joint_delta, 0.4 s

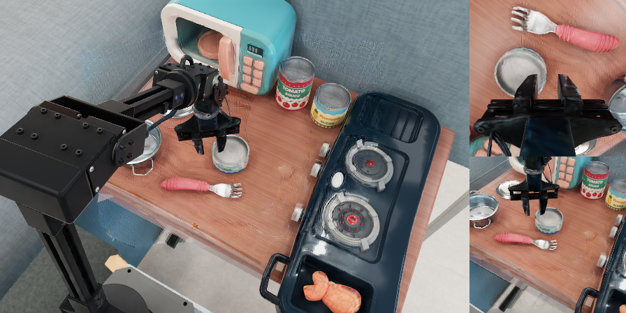R joints 10 11 23 0 54 -31, 303 53 56, 0 0 -100, -66 75 0, 23. Camera 22 -170 610, 44 27 -86, 53 -85 0

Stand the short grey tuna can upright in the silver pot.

R490499501502497497501
